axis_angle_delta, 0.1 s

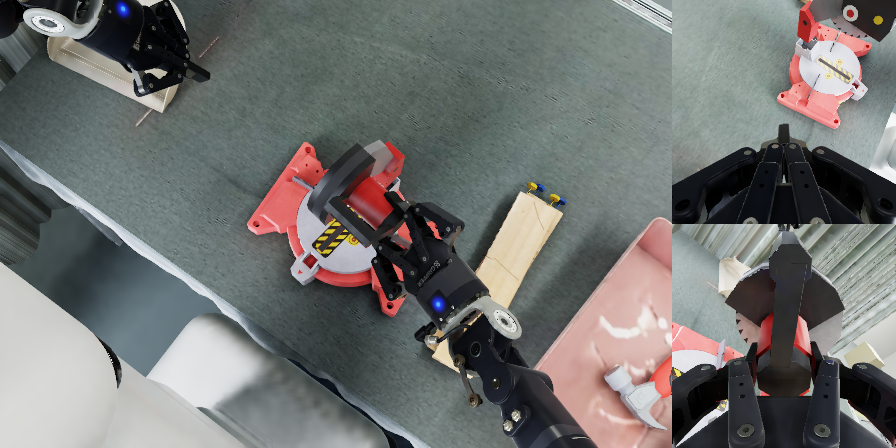R 411 -67 205, 35 92 -18, 71 -14 69, 45. L 420 222 249, 29 -54 -79, -88 -48 0, 0. Camera 138 -179 1102, 24 16 -96, 56 -83 0

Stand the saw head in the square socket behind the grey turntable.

right position: 0.1 -0.1 -0.5; rotation: -0.44 -0.79 0.42 1.1; gripper: 0.0
left position: 0.0 0.0 0.0
